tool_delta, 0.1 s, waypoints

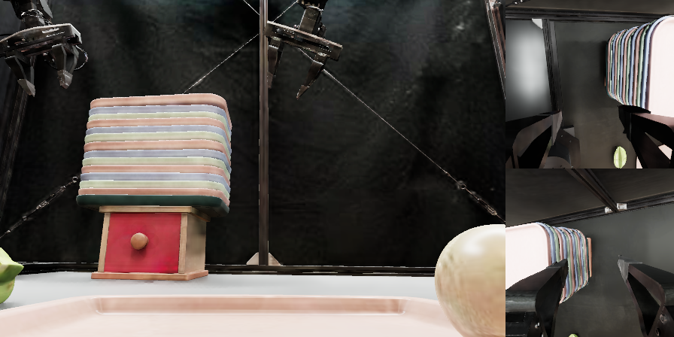R 59 -319 592, -32 79 52, 91 41 -6, 52. L -396 -307 573, 30 95 11, 95 -29 -5, 52. Camera 36, 0 -26 97, 100 -1 0

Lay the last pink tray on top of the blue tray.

R501503501499499500501 L501501496499502500501
